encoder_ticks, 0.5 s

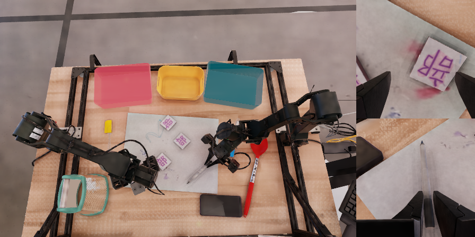R joints 1 100 24 35 -32 -24, -95 -118 39, -54 63 -56, 77 64 -2, 8. L joints -22 105 64 -45 0 46, -128 154 47, -3 -9 -100, -36 93 -7, 64. Camera -220 -9 972, 33 1 -94, -3 -100 -2
2061,3190,2320,2442,1682,1780,8,1793,3246,2780,1539,2048,2571,64

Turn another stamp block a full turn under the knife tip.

2129,3104,2617,1908,2004,2006,0,1826,3248,2766,1640,1964,1991,69
